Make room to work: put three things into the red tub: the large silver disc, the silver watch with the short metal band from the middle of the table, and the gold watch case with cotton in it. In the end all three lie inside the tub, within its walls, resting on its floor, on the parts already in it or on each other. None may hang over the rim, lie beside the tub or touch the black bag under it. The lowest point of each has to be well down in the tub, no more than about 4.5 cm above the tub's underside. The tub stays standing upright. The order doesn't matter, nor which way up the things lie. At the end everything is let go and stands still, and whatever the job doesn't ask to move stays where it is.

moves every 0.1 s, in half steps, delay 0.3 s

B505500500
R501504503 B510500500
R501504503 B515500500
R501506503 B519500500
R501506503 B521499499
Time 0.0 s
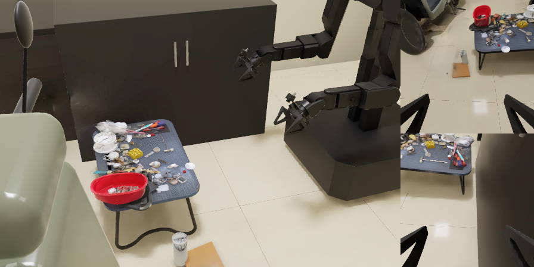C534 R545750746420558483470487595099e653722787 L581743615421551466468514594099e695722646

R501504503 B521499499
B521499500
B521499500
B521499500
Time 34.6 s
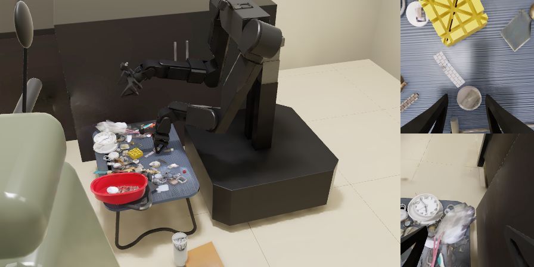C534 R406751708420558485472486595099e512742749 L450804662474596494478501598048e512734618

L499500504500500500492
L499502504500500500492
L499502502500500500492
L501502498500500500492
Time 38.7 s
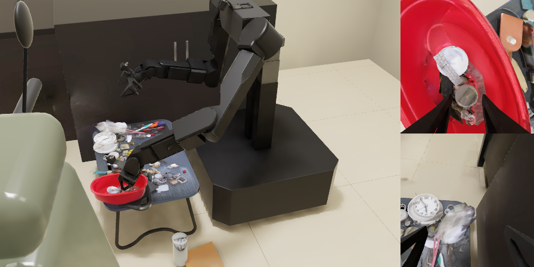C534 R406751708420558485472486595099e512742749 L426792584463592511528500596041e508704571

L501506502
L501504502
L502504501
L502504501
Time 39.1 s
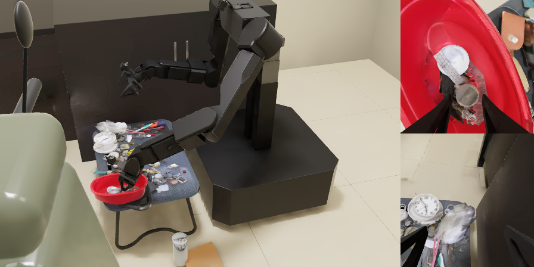C534 R406751708420558485472486595099e512742749 L427792584464592511528500596041e508704571

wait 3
L500480500
L500458500
L497420510
L495394517
L496410547505484504514
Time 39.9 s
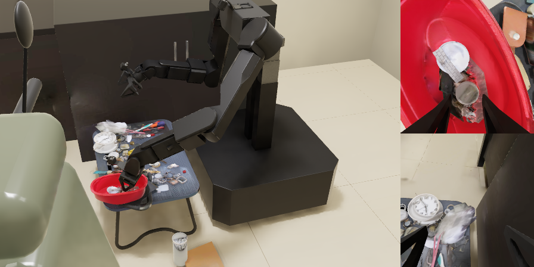C534 R406751708420558485472486595099e512742749 L428792583466593509528501596041e509703570

L505440573507466498514
L522476615512464493509
L536504632513462491500
L534506636511460491500
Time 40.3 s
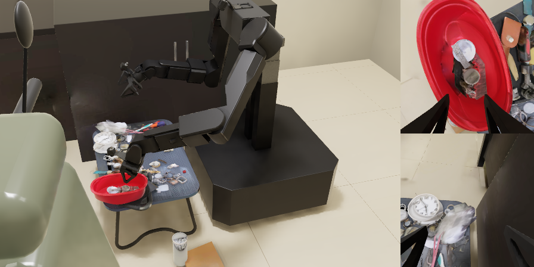C534 R406751708420558485472486595099e512742749 L430778583468595502514503599049e514701565

L530500624509458490500
L527498619511456491500
L529502613511456491500
L532516608509456490500
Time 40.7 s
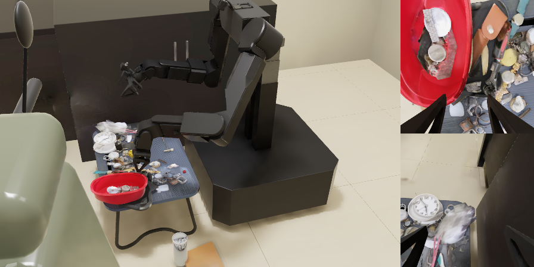C534 R406751708420558485472486595099e512742749 L439780602478597495479500598054e514711573

L530524601507454490500
L525542585507468492500
L520560565504480493500
L522564530502486492500
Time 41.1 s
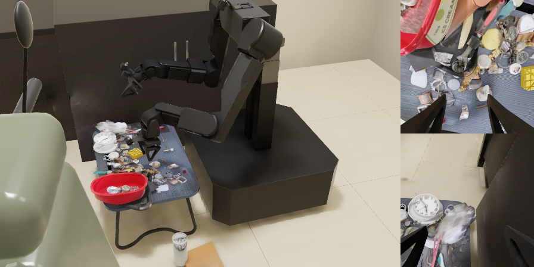C534 R406751708420558485472486595099e512742749 L446783623488599493446500584054e510721589

L516558511502492494500
L504530499
L501510498
L497500497
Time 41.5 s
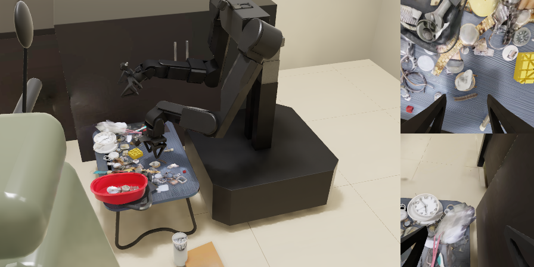C534 R406751708420558485472486595099e512742749 L450793636492600494437500578054e511728602

L495500496
L494500498
L496502499
hold
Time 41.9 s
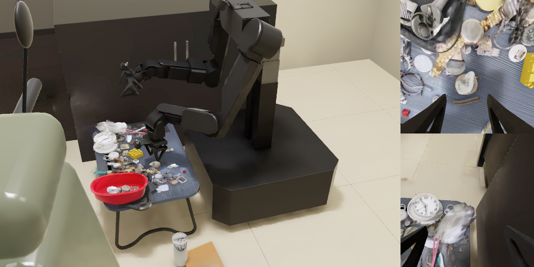C534 R406751708420558485472486595099e512742749 L451795636493600494436500577054e512730604

hold
hold
hold
L500516500
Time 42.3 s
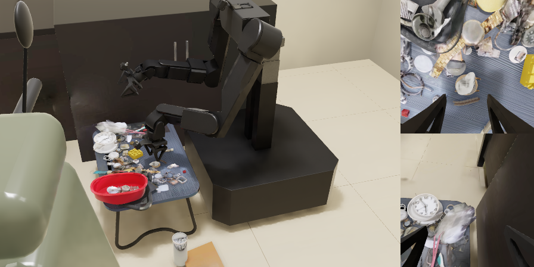C534 R406751708420558485472486595099e512742749 L451795635493600494435500576054e512730604

L502532501
L510540503
L522544504
L522536502
L515526500
L508516500
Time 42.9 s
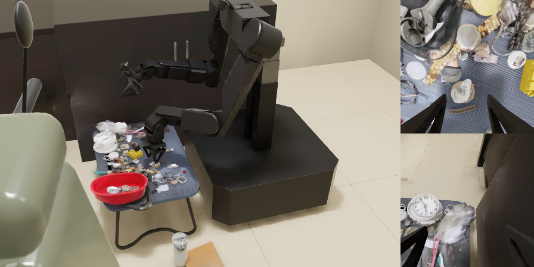C534 R406751708420558485472486595099e512742749 L449799636491599494436499577054e512731606

L508512502
L508510502
L508508502
L508508502
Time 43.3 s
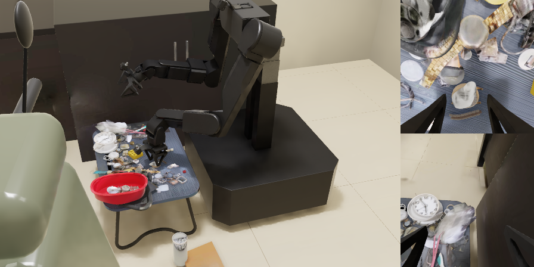C534 R406751708420558485472486595099e512742749 L450802636492600494435500576054e513732607

L508508502
L508508502
L506506502
L502504501
hold
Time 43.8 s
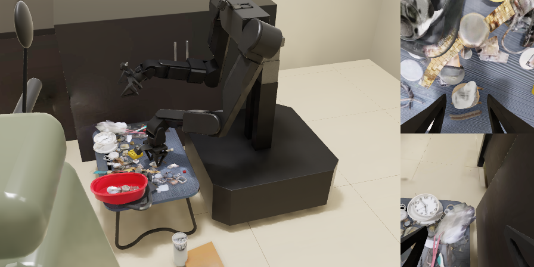C534 R406751708420558485472486595099e512742749 L451803636493600494435500576054e514732608

hold
L500506500
L500510500
L502508501500500500495
L502506499500500500495
L500504500500500500492
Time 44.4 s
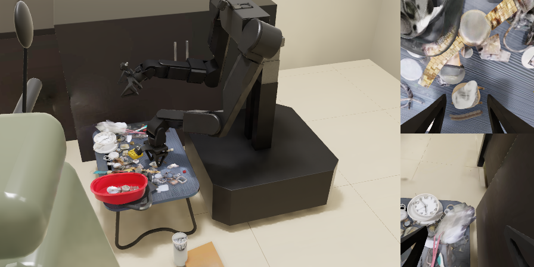C534 R406751708420558485472486595099e512742749 L451803636493600494435500576054e514732608

L498502499500500500492
L498502499500500500492
L498502499499500502492
L498502499499500502492
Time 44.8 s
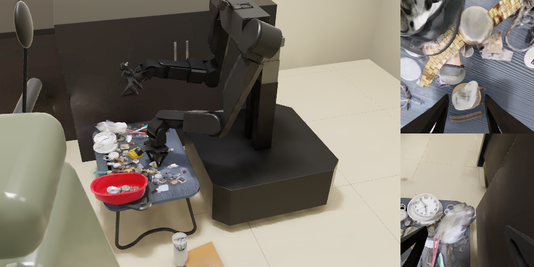C534 R406751708420558485472486595099e512742749 L452804636493600494435500576045e514732608

L500502500500500500492
L500502500500500500495
L500502500500500500495
L500502500500500500506
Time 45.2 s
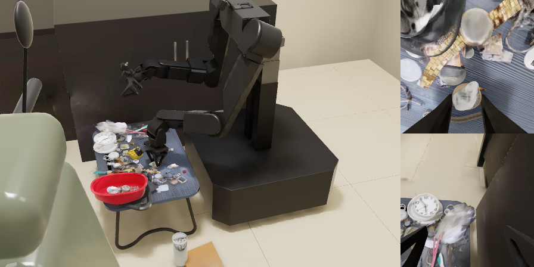C534 R406751708420558485472486595099e512742749 L451804636493600494435500576038e514733608

hold
hold
hold
L498480499
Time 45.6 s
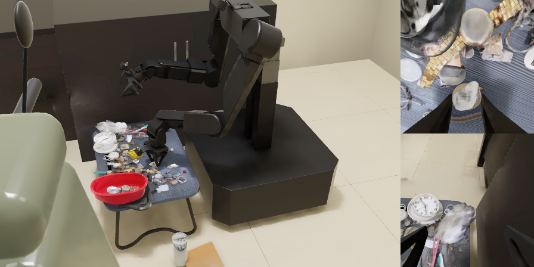C534 R406751708420558485472486595099e512742749 L451804636493600494435500576037e514732608

L499456498
L475420472498514508500
L456392443496526513500
L432378407492532519500
L431382404492534519500
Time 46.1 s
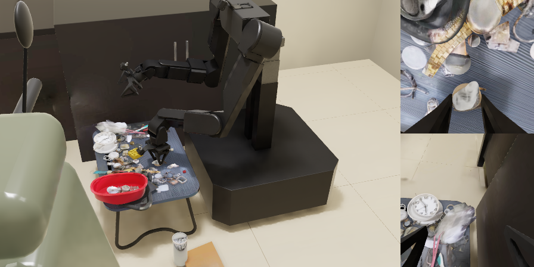C534 R406751708420558485472486595099e512742749 L455801637498600497435501576038e514731605

L437412396493534517500
L440438388494534513500
L442466372495528511500
L435480362493526510500
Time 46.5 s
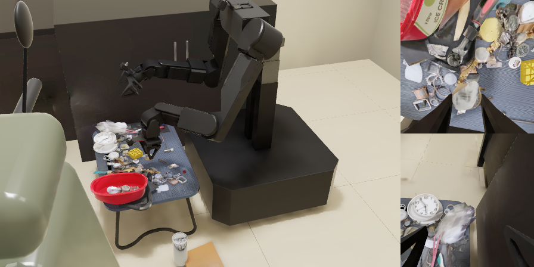C534 R406751708420558485472486595099e512742749 L445782621490599496453499588038e510720586

L439496354491520508500
L443504354492516506500
L462528390493506502500
L477550422493496502500
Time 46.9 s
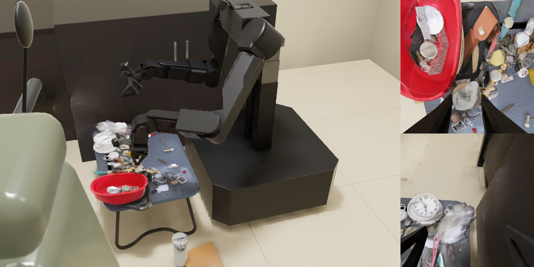C534 R406751708420558485472486595099e512742749 L435777601482598499479497598038e511710574

L492564464
L497562491
L497546497
L504536493
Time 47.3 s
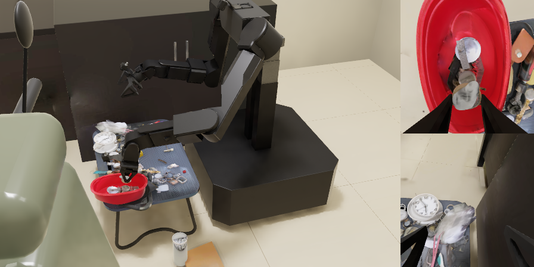C534 R406751708420558485472486595099e512742749 L428783584478598497486500599038e509705572

L507522490499498498514
L506512493499500498509
L505508497
L503508497
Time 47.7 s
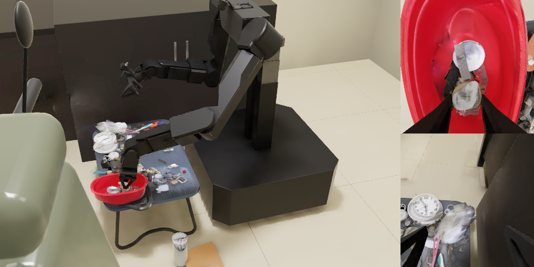C534 R406751708420558485472486595099e512742749 L427790583478598497485499599040e506707576

L503508497
L503506497
L502504501
hold
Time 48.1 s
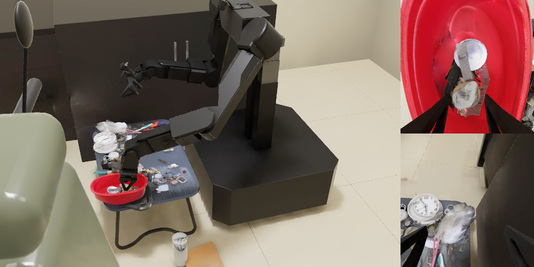C534 R406751708420558485472486595099e512742749 L427791583479598497485500599047e506707576

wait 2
L500484500
L500468500
L497434503
L495406503
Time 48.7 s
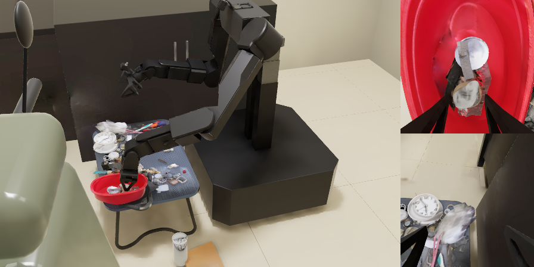C534 R406751708420558485472486595099e512742749 L428791583480598497485500599047e506707576

L503398511500504506523
L514398517502504509523
L511416520501506511513
L512440516502504509500
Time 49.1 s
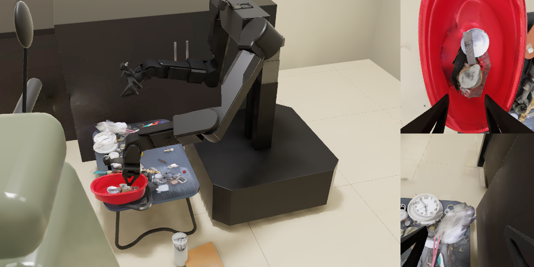C534 R406751708420558485472486595099e512742749 L432782582484599496483501599052e510705571

L503466511501504504500
L498482506
L496490499
L496490499
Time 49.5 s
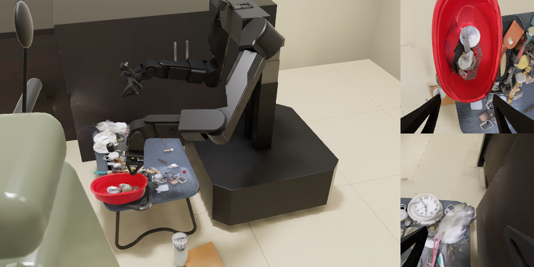C534 R406751708420558485472486595099e512742749 L435770585481598497484500599069e515702564

L496490499
L496490499
L497492497
L497496495
L499498498
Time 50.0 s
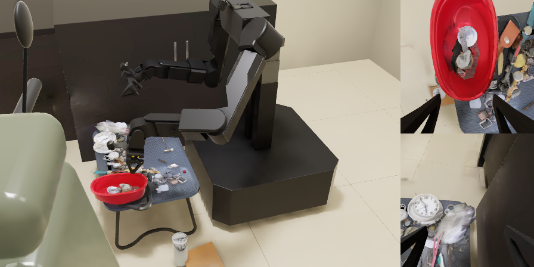C534 R406751708420558485472486595099e512742749 L435769586481598497485500599069e515701564

hold
hold
hold
hold
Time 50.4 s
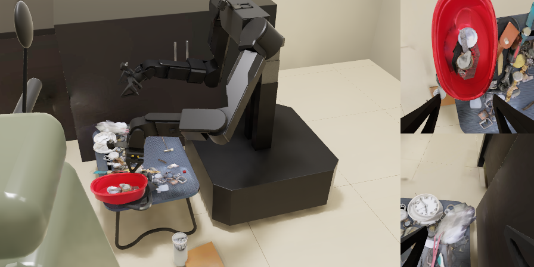C534 R406751708420558485472486595099e512742749 L435768585480598497485500599069e516701564

hold
hold
hold
hold
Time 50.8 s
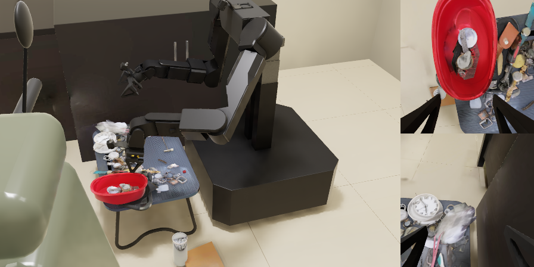C534 R406751708420558485472486595099e512742749 L435768585480598497485500599069e516701564

hold
hold
hold
hold
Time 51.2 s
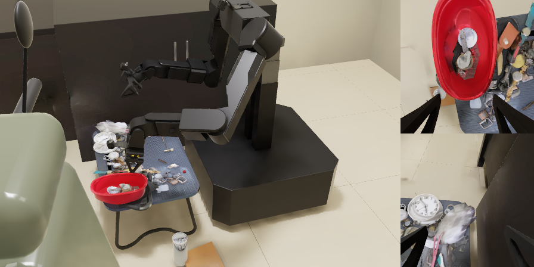C534 R406751708420558485472486595099e512742749 L435768585480598497485500599069e516701564

hold
hold
hold
hold
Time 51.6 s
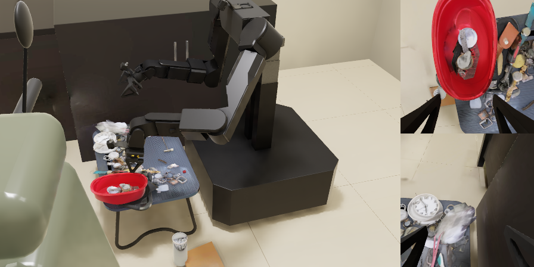C534 R406751708420558485472486595099e512742749 L435768585480598497485500599069e516701564

done
